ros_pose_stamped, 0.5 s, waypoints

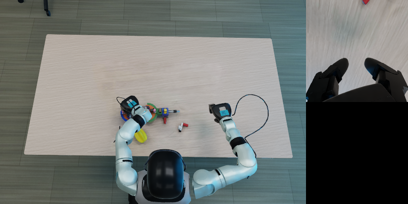R 323 -262 149, 1 1 -100, 90 44 2, 30, tips -11 63 126, -11 100 124, -47 42 56. L 369 166 81, -1 3 -100, 89 47 0, 10, tips 9 71 124, 9 89 127, 46 40 54. Camera 59 57 1200, 30 0 -95, 3 -100 1
right_pose: {position: {x: 0.3229, y: -0.2623, z: 0.1493}, orientation: {x: 0.527, y: 0.850, z: 0.009, w: 0.002}}
right_gripper: {position: 0.0296}
right_thumb: {thumb_x: -0.0114, thumb_y: 0.0630, thumb_z: 0.1264}
right_index: {index_x: -0.0110, index_y: 0.1000, index_z: 0.1244}
right_middle: {middle_x: -0.0469, middle_y: 0.0423, middle_z: 0.0557}
left_pose: {position: {x: 0.3691, y: 0.1662, z: 0.0806}, orientation: {x: -0.517, y: -0.856, z: -0.009, w: 0.012}}
left_gripper: {position: 0.0098}
left_thumb: {thumb_x: 0.0092, thumb_y: 0.0710, thumb_z: 0.1243}
left_index: {index_x: 0.0091, index_y: 0.0887, index_z: 0.1269}
left_middle: {middle_x: 0.0458, middle_y: 0.0396, middle_z: 0.0542}

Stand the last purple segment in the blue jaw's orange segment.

right_pose: {position: {x: 0.3229, y: -0.2624, z: 0.1493}, orientation: {x: 0.527, y: 0.850, z: 0.010, w: 0.003}}
right_gripper: {position: 0.0359}
right_thumb: {thumb_x: -0.0112, thumb_y: 0.0638, thumb_z: 0.1262}
right_index: {index_x: -0.0109, index_y: 0.0998, index_z: 0.1243}
right_middle: {middle_x: -0.0469, middle_y: 0.0423, middle_z: 0.0556}
left_pose: {position: {x: 0.3701, y: 0.1807, z: 0.0782}, orientation: {x: -0.441, y: -0.897, z: -0.009, w: 0.016}}
left_gripper: {position: 0.0000}
